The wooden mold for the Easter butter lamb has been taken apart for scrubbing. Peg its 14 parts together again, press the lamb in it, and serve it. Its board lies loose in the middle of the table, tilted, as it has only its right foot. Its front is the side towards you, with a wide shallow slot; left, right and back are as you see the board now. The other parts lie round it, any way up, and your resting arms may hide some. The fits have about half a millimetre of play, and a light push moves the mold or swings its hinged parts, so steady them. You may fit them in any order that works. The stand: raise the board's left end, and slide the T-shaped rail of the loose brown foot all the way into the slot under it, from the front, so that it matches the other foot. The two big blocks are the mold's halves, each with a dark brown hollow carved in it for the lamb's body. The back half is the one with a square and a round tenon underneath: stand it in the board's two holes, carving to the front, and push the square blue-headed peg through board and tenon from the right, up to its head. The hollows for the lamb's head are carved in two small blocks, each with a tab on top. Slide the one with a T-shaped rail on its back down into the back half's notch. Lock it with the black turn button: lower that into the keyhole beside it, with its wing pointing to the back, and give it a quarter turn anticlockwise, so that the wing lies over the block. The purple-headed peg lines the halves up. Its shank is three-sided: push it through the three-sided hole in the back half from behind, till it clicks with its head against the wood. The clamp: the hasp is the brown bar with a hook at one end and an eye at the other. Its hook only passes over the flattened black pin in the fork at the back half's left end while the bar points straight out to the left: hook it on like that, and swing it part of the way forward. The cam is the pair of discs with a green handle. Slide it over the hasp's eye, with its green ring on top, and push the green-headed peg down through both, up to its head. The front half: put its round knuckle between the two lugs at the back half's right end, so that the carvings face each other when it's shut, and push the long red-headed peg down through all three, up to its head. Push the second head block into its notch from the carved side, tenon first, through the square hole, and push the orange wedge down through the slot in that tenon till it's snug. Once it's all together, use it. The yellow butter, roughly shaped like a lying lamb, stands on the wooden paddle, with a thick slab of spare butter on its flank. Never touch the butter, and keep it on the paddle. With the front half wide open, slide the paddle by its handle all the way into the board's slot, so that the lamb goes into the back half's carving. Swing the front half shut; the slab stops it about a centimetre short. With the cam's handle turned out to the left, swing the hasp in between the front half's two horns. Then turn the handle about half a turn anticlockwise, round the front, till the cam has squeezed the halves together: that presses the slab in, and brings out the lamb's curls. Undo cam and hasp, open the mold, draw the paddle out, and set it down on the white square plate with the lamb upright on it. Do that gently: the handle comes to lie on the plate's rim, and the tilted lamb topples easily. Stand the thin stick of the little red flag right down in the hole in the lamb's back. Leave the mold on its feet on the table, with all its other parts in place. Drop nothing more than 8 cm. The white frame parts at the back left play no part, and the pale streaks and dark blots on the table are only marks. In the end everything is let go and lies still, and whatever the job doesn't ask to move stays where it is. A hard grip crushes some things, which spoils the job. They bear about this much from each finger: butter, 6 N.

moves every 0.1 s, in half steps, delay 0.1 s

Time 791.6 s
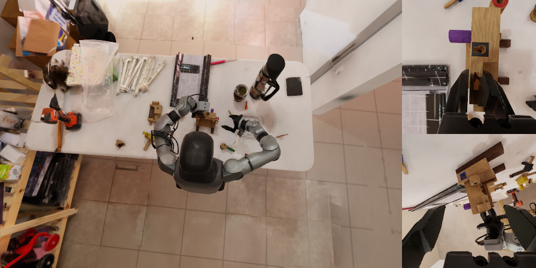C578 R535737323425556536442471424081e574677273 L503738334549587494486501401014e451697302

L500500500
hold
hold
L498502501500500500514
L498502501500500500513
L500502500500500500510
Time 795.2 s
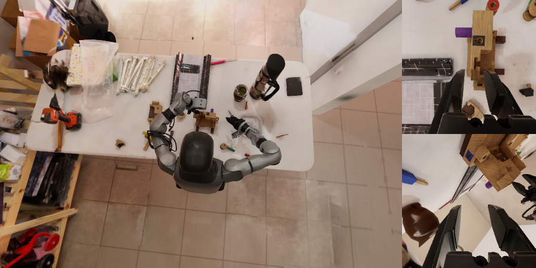C578 R539736329436540566429437469036e576680269 L498730335549587495486502401025e447693302

R536512522472564541500
R539518517470564540500
R537524511469562541500
R537528504466562541500e503518487
R534530501464560542500e503516487
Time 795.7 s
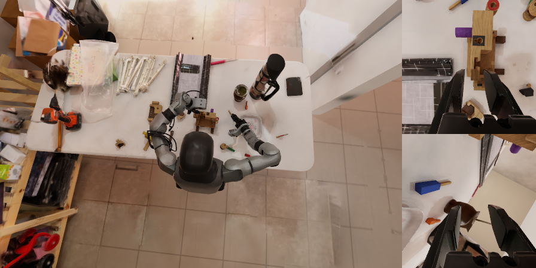C578 R549741332465543583451416523036e577683267 L498730335549587495486502401025e447693302

R528524500466558543500
R523522500466556543500
R515524490462554546500
R510524487462552549500
R503518487462550551500
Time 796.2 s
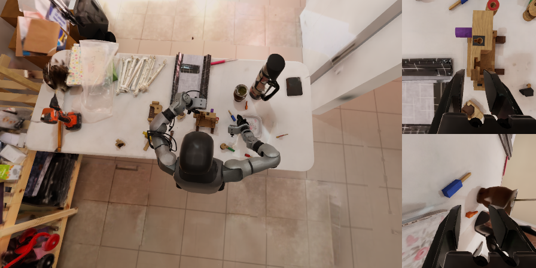C578 R556747331486559579496420559036e577685266 L498730335549587495486502401025e447693302

R498512488462550551500
R491502495464548555500
R487494500466546556500
R488486507471546560500
R493486511472546561500
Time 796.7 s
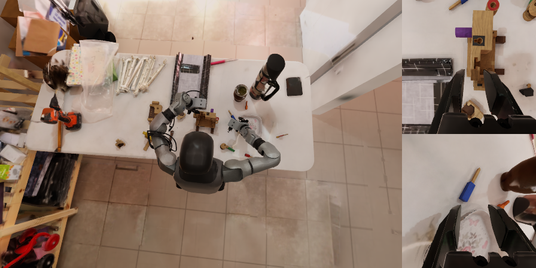C578 R555750328487575565543445572036e577684266 L498730335549587495486502401025e447693302

R495492507475546561500e501514494
R497498503476546563500e501520492
R500502500480542555500
R503502503485536545500
R500502503491520528500
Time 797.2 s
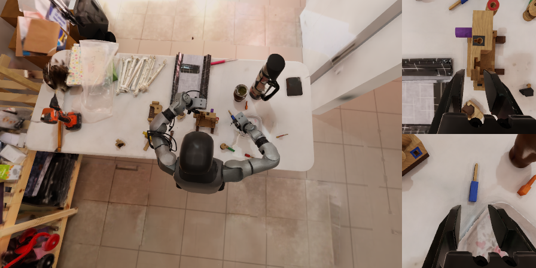C578 R555751327473580554583491555036e577687265 L498730335549587495486502401025e447693302

R498496507499510514500
R496492508502502506500
R496492508
R495492507
R496492508
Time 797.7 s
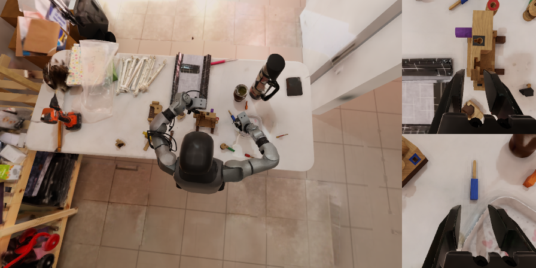C578 R555752327470579553587500549036e577688265 L498730335549587495486502401025e447693302

R497494505
R500496503
R500496503
hold
hold
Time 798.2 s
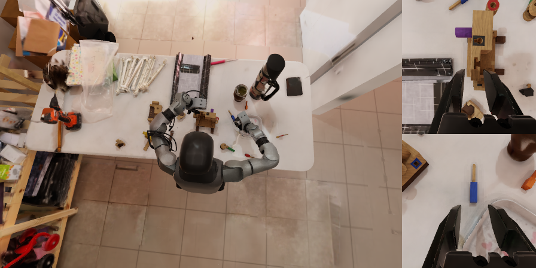C578 R555751328469578554587500549036e577688265 L498730335549587495486502401025e447693302

R493512513502502499500
R486526524
R485538533
R493544529
R498538523
R500530516
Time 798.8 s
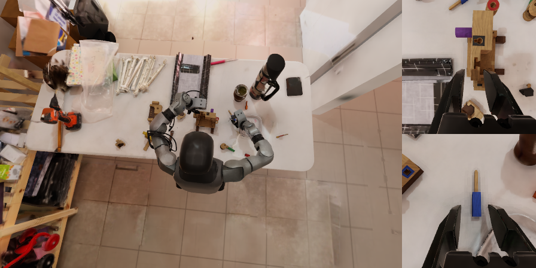C578 R551756333469577555588501548036e573694270 L498730335549587495486502401025e447693302

R500518510
R501510504
hold
hold
R496502501502498499464
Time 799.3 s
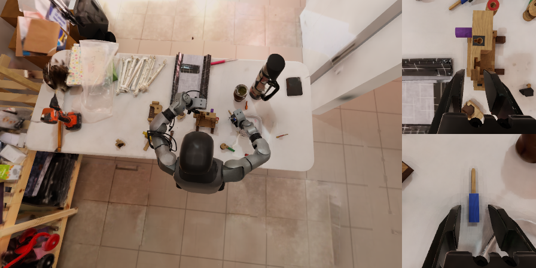C578 R551760335470578555588500547036e571697272 L498730335549587495486502401025e447693302

R496502501502498499464
R497500500502498499479
R499500498499498498487
R499500498500500500487
R502500499500500500487
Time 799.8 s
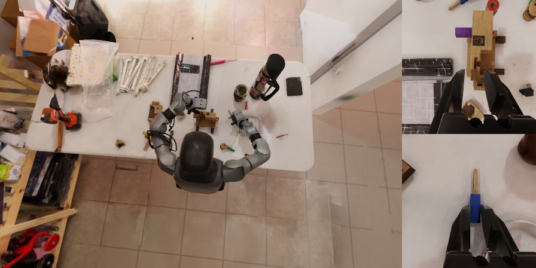C578 R551760335470578555588500548013e571696272 L498730335549587495486502401025e447692302

hold
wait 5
R502468499 L497492500
R502436496 L496484498
R502420480500506500490 L497486497
R496420467500508503490 L500494497
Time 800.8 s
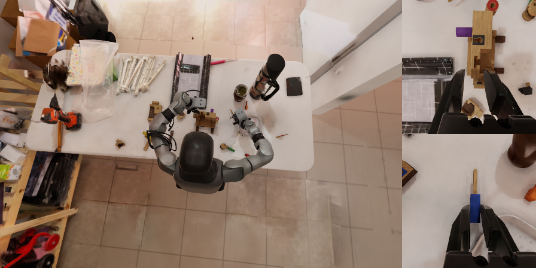C578 R553756334472578556588497548013e573693271 L497729336548587495486502401025e447692302

R510422497514492499490
R522424534526476494490
R537462529519452495490
R552494507502436493490 Le496488501
R523542481483426495490 Le496486501
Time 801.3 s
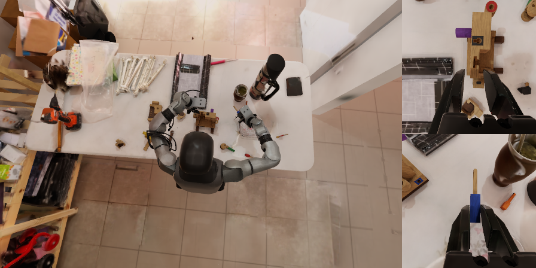C578 R557740335463573558579491561013e576686267 L497728335549587495486502401025e447691302

R493570469475424497490 L499504498
R449568475482424494490 L500508497
R426552485494424489490 L498504501
R421536482498434494490
R433532474497448497490
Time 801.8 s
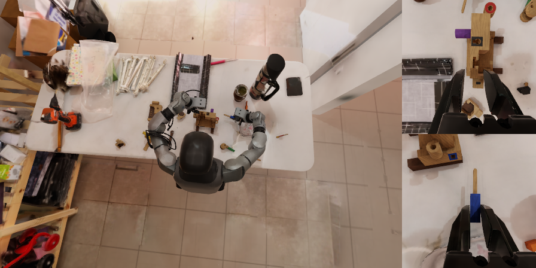C578 R549751332441577524535498594013e565696280 L497728335549587494486502401025e446690302

R471518480497474497490
R491506492500488497490
hold
hold
hold
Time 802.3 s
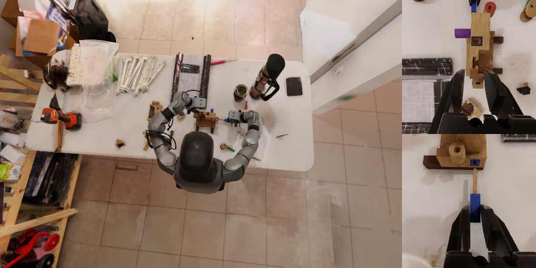C578 R540755328437577510514499599013e558700285 L497728335549587494486501401025e446690302

hold
hold
hold
hold
hold
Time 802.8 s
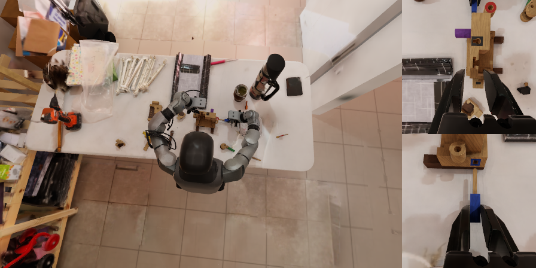C578 R540755328438578509513499599013e558700285 L497728335549587494486501401025e446690302

hold
L509516498499498498500
L520532496
L526544494
L527548496
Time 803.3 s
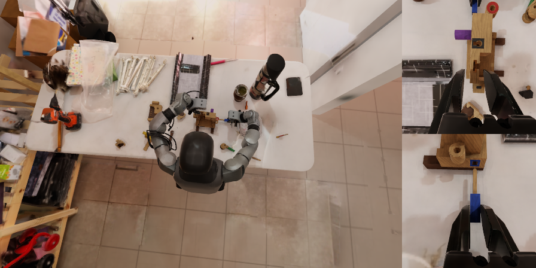C578 R540755329438578509513499599013e558699285 L499731335550587494486501401025e447692302

L520542496
L516532497
L506520501
L504514499
L502510499
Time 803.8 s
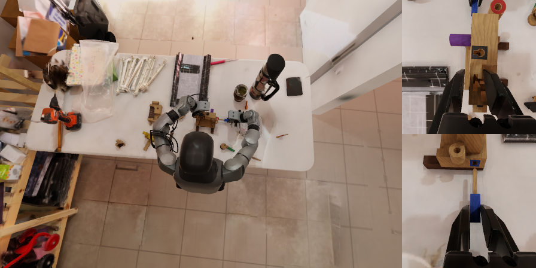C578 R540755329438578509513499599014e558699285 L503737334550586494487501401025e451695303

L500508497
L500506497498502501474
L500506497498502501474
L500506497500500503486
L500504497501500502486
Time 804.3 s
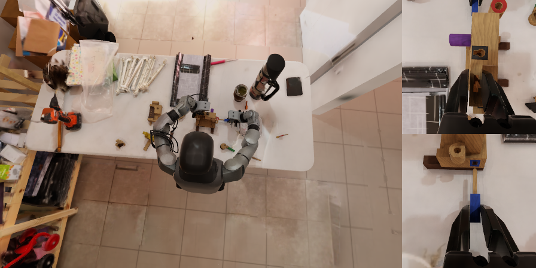C578 R540755329438578509513499599014e558699285 L504738334550586494486500401014e451695303

L500504497500500503486
L499504498
L499506498
L499506498
L499504498
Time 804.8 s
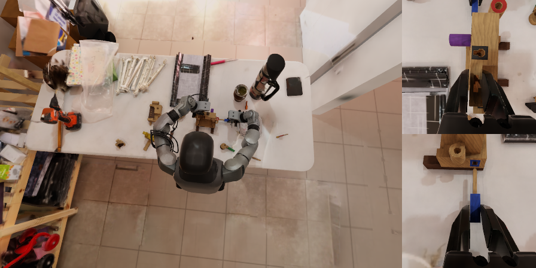C578 R540755329438578509513499599014e558699285 L504738334550586494486501401014e451695303

L499506498
L499504498
L499504498
L499504498
L499502498
L500500500
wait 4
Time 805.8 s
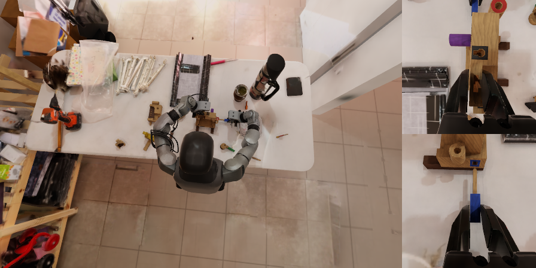C578 R540755329438578509513499599014e558699285 L504738334550587494486500401014e451695303

R497498500499502498490
R493498501
R489500499497500500490
R489504496494500499490
R496502498
R494500499
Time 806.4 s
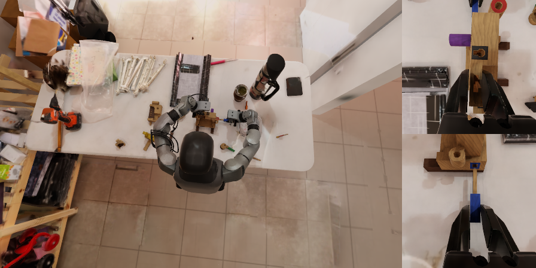C578 R539755328439578508514501599014e560698284 L504738334549587493486500401014e451695303

R496498501
R497498503
R497500503
R494502502
R493502503
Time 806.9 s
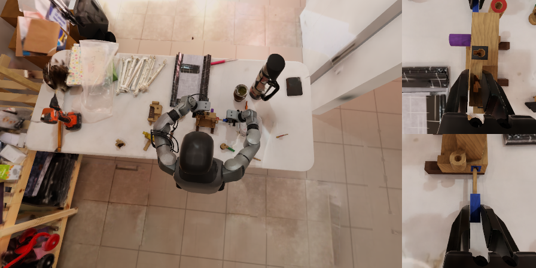C578 R538754328439579507514501599014e560698284 L504738334549587493486500401014e451695303

R491502502
R494502502
R491502502
R493502501
R491500502
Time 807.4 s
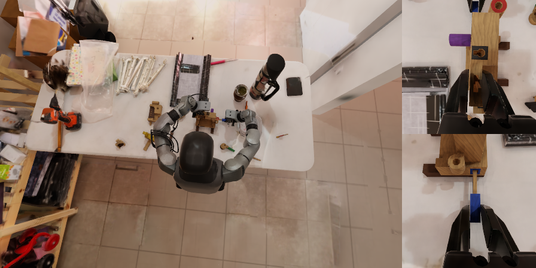C578 R536755329439579508514501599014e560698284 L504738334549587494486500401014e451695303

R491500502
R493500501
R491500502
R491500502502500499506
R493500501
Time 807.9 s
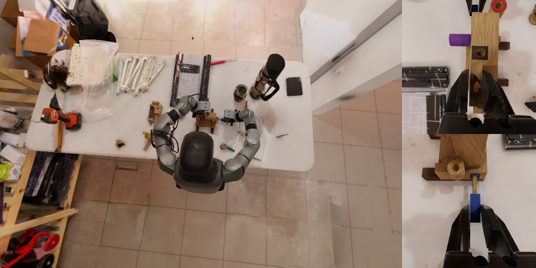C578 R534755329439578508514501599014e560698284 L504738334549587494486500401014e451695303

R491500502
R493500501
R493500501
R493500501
R494500502
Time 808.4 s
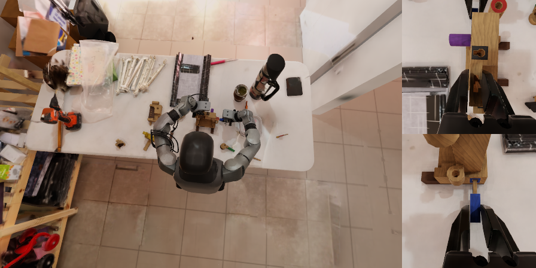C578 R532755329439579508515501599014e560698284 L504738334549587494486500401014e451695303

R494500502
R491500502
R491500502
R490500500
R491500502
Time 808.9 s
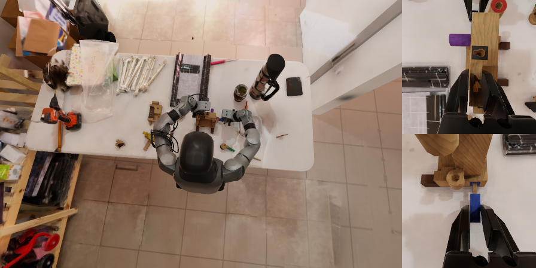C578 R531755330439579508515501599014e560698284 L504738334549587494486500401014e451695303

R490500500
R491500502
R491498502
R488500502
R486500501
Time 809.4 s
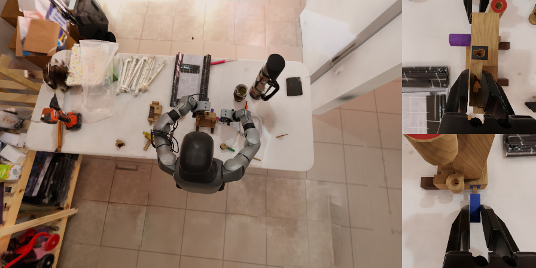C578 R530755330439579508515501599014e560697285 L504738334549587494486500401014e451695303

R484498503
R484498503
R484498503
R484498503501498502490 L503500500
R481498502 L506500501
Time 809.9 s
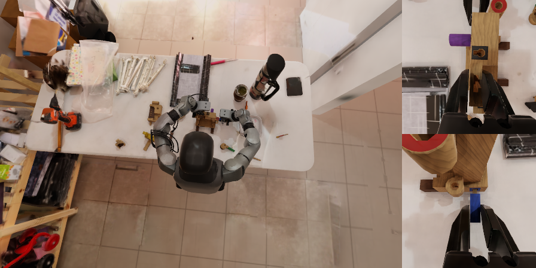C578 R529755330440579508516502599014e560697285 L504738334549587493486500401014e451695303

R480498504 L509500498
R480498504 L509500498
R477498503 L510500500
R477498503 L514500499
R474498503503496503490 L516502497
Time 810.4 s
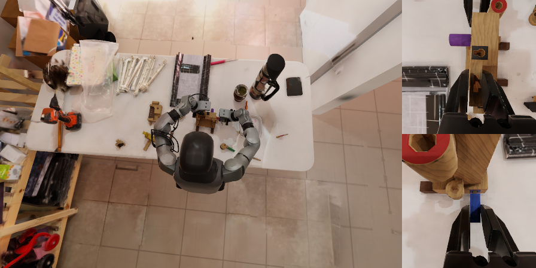C578 R528755330440580508516502599013e560697285 L504737334549587493487499401014e452695303

R473498504504496505490 L517502499
R473496504505496503490 L519502498
R473496504505496503490 L522502498
R500500500500500500490 L500500500500500500490
R500500500
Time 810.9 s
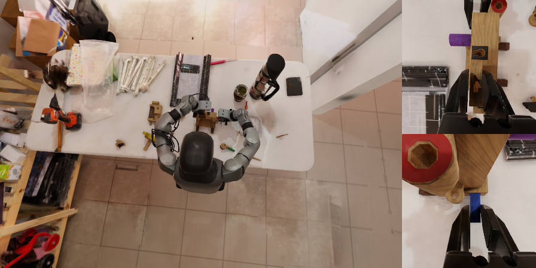C578 R527755330441580508516502599013e560697285 L504737334548588493488499401014e453695303

hold
hold
hold
R496500501500500500514 L503498500500500500514
R496500501500500500513 L501498502500500500513
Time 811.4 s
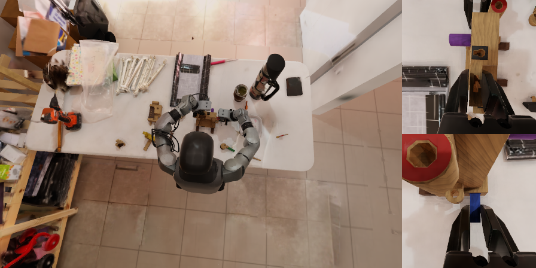C578 R527755330441580508516502599013e560697285 L504737335548588493488499401014e453694303

R497498500500500500510 L503494503500500497510
L502488506
R516480500 L502488506
R530464499 L502488506
R533456496 L504488505
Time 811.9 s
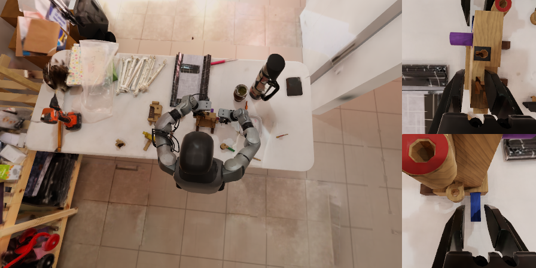C578 R529754330441580508516502599026e561696285 L504738335547588493488498401025e453695303

R525456495 L504488505
R512472498 L504488505
R503484500 L504490505
R498494501 L503492503
R498494501 L501494502
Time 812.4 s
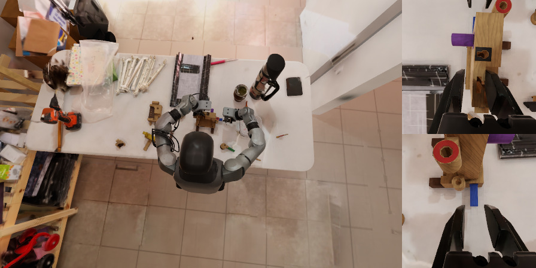C578 R533748329441580508516502599026e565692283 L504738335547588493488499401025e453694303

R500496503 L501496502
R500496503
hold
hold
hold
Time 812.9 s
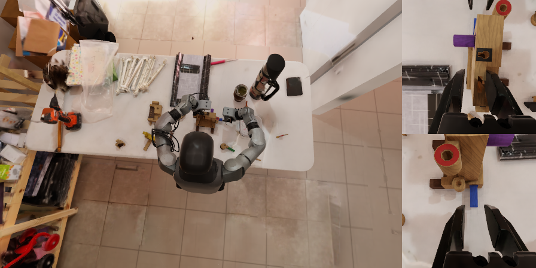C578 R533748330441580508516502599026e565692283 L504737335548588494488499401025e452694303

hold
L489482499
L479464499
L461452509497494493500
L449450516495488484500
L423472529495468475516
L401498537496452473516
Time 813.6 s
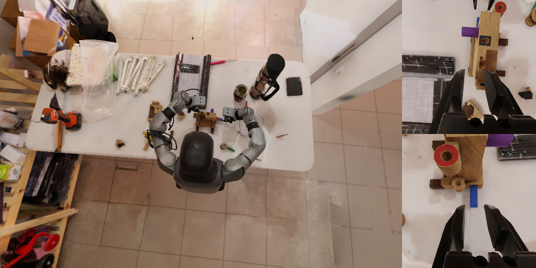C578 R533748330441580508516502599026e565692283 L495729338552585496495499400029e446691302

L390524533499444480509
L392532526503442487500
L393548507503442497500
L397556493501444502500
L414564470501446502500
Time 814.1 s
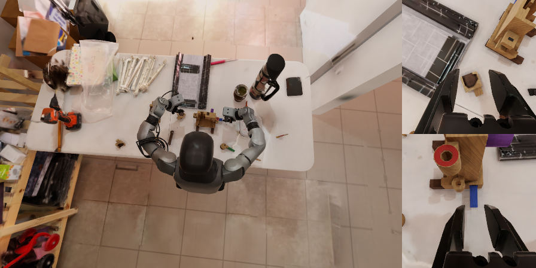C578 R533748330441580508516502599026e565692283 L469738342556581520538496408041e431696290

L429570454503448497500
L461546439512458498500
L487516439523468500500
L504492466521484501500
L511482494514494499500
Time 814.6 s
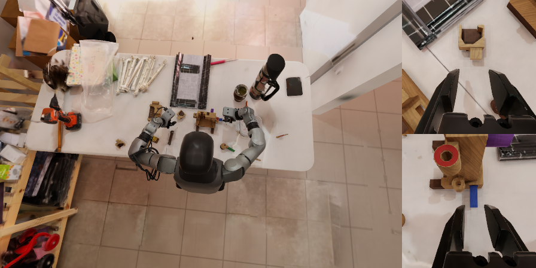C578 R533748330441580508516502599026e565692283 L457752329544581540567500425041e421700272

L503488507506498501500
L497500497
L495504494
L495508491
L497506493
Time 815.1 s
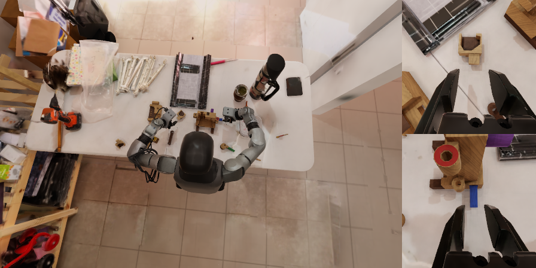C578 R533747330441580508516502599026e565692283 L458750330544578544568504426041e421700270

L496504495
hold
hold
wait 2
L508516509500500497500
L515532519501500494500
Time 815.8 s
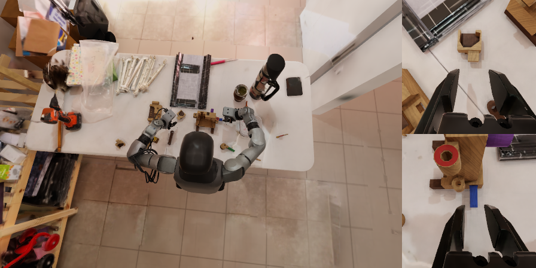C578 R533747330441580508516502599026e565692283 L458750329544579544568503427041e421700270

L520546522
L518554519
L515544516
L512538511
L508524504
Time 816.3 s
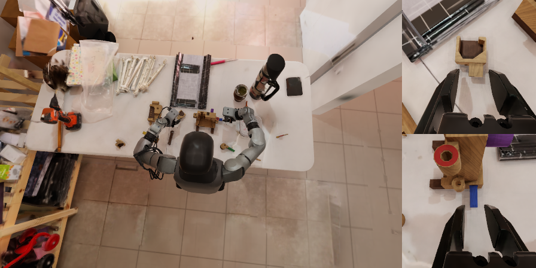C578 R533747330441580508516502599026e565692283 L462758335546577545569501427041e425707274

L506516501
L503508497
L504506499
L506504498501502502467
L506504498498502501467
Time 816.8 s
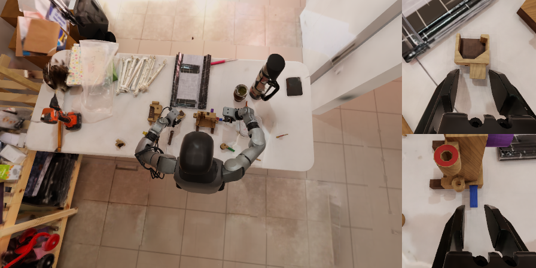C578 R533747330441580508516502599026e565692283 L462760335545577545569502428035e426708274

L504502499500502500480
L503502497500502500488
L502500499500500500488
L500502500500500500488
L502502499
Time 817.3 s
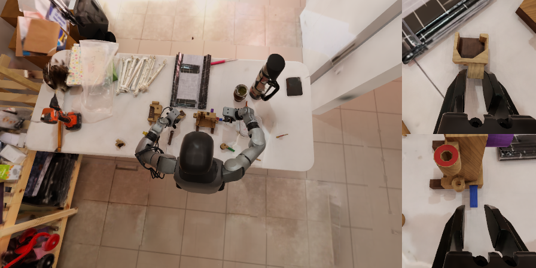C578 R533747330441580508516502599026e565692283 L463760335545577544568502427020e426707275

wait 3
R498470488497498515540 L497460497
R498440478495496529540 L494420492
R490408490505494537540 L509396514512522506490
R481396505513490538522 L525398534523544510490
R450404517513492541510 L531422534526562523490
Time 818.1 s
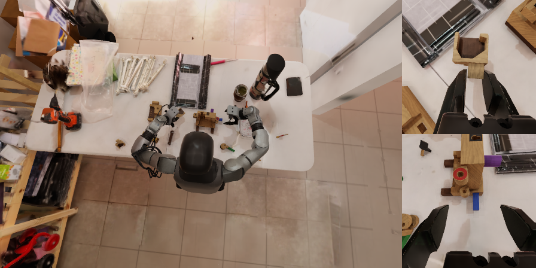C578 R533736328429570507514504599076e567690281 L463748336547577543562507422020e424702276

R422416522510494544500 L526448523525566534490
R414446518500500538500 L521464516522566544490
R418470513494506531500 L520472512522564549490
R448486509494506518500 L520472512523560554490
R477494503496502508500 L526472510524556555490
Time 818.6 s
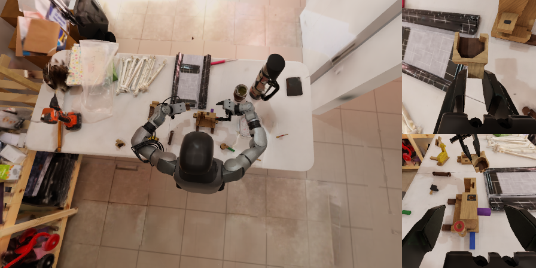C578 R518723332413548508512504599081e566690283 L471735341545582534511533406020e427694286

R493498501 L533464509528556557490
R496498501 L536460509531554557490
R496498501 L539452507535552556490
R496498501 L543450506538550554490
L545448502543548553490
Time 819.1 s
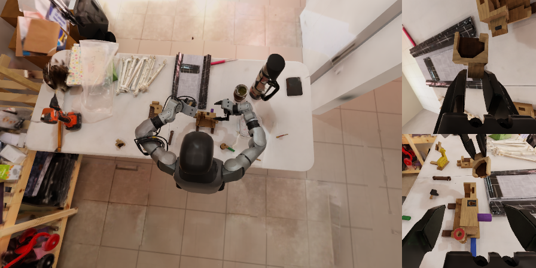C578 R516723332412547509512505599081e565691283 L480726343525589539455546423020e433687294

L546448499544548552490
L545452492544548552490
L545458489544550552490
L543470483543550553490
L540480480542552551490
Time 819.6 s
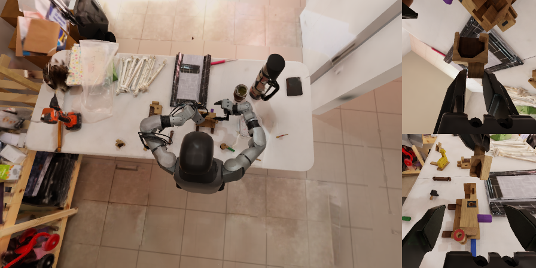C578 R516723332412547508512505599081e565691284 L491716341510580559415538464020e441681300

L535496477537552552490
L531508475536554554490e530474512
L521514478528546544490e525476508
L512518483522536536490
L505514491511520520490
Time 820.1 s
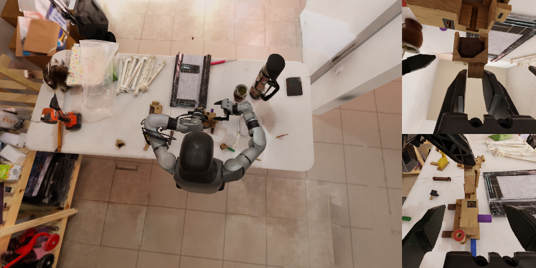C578 R516722332412547508512505599081e565691284 L497717335509567574400507506020e447677303

L504500499508510509490
L502492506
L502490506
L502490506
L502490506
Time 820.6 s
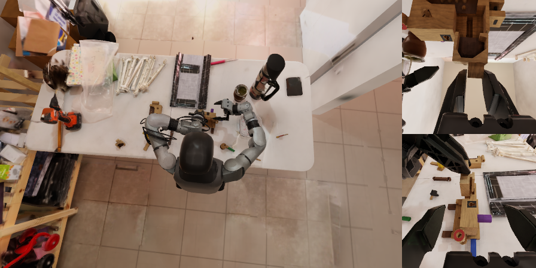C578 R516722332412547508512505599081e565691284 L498719334510566575401499513020e448677303

L502492506
L501494504
L501496502
hold
hold
